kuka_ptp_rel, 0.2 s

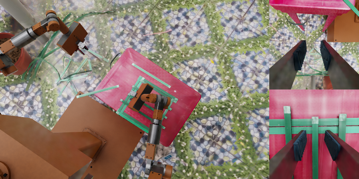R joints 123 -86 -116 -65 35 86 -68, 415 -100 21, 0 34 -94, 100 0 0, 35. L joints -111 -72 121 -95 -43 92 56, 478 288 114, 1 -34 -94, -100 0 -1, 27. Camera 241 -193 1164, 18 10 -98, 53 -85 2

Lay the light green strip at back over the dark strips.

R: PTP_REL {A1 0.14, A2 0.04, A3 0.18, A4 -0.80, A5 -0.03, A6 0.96, A7 0.39}
R: GRIP(34.9)
L: GRIP(27.5)
